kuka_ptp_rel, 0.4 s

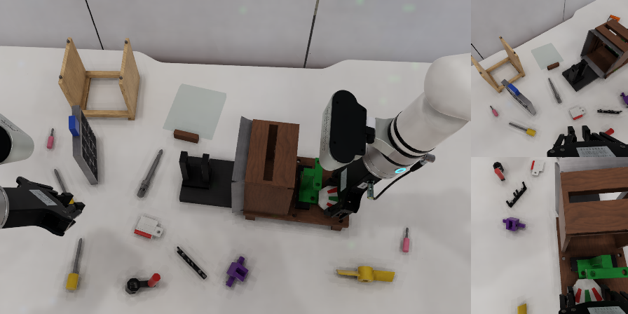R joints 67 98 -139 -37 -86 -62 120, 402 -91 52, 2 27 -96, 100 -10 -1, 45. L joints -17 -42 132 114 -79 -31 -2, 325 273 177, 39 -28 -88, -58 -81 0, 16. Camera 94 51 776, 46 2 -89, 4 -100 0

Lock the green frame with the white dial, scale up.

R: PTP_REL {A1 0.07, A2 1.32, A3 0.15, A4 2.28, A5 0.11, A6 0.53, A7 -1.48}
R: GRIP(32.9)
L: GRIP(16.3)
